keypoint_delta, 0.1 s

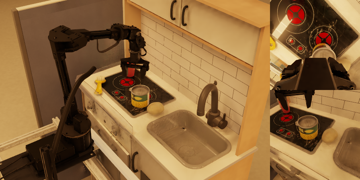R -6 652 1050, 1 100 6, 97 1 -24, 51. Camera 759, 0 56 83, 100 1 0

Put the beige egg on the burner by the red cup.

R535507469512501519491501472
